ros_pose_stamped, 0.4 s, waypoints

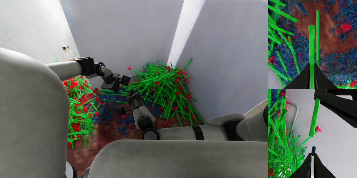R 460 70 169, 96 26 -13, 1 40 91, 3. L 481 156 146, 5 -28 -96, -95 28 -14, 5. Base. Camera 61 59 594, 70 0 -72, 1 -100 0
right_pose: {position: {x: 0.4595, y: 0.0698, z: 0.1690}, orientation: {x: 0.330, y: 0.674, z: 0.435, w: 0.497}}
right_gripper: {position: 0.0033}
left_pose: {position: {x: 0.4814, y: 0.1564, z: 0.1455}, orientation: {x: 0.585, y: -0.798, z: 0.131, w: 0.062}}
left_gripper: {position: 0.0054}
base: {forward: 0.0000, left: 0.0000, turn_left: 0.000}

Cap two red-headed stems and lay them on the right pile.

right_pose: {position: {x: 0.4592, y: 0.0702, z: 0.1672}, orientation: {x: 0.331, y: 0.675, z: 0.433, w: 0.497}}
right_gripper: {position: 0.0000}
left_pose: {position: {x: 0.4816, y: 0.1566, z: 0.1455}, orientation: {x: 0.585, y: -0.798, z: 0.131, w: 0.062}}
left_gripper: {position: 0.0000}
base: {forward: -0.0001, left: 0.0000, turn_left: -0.001}
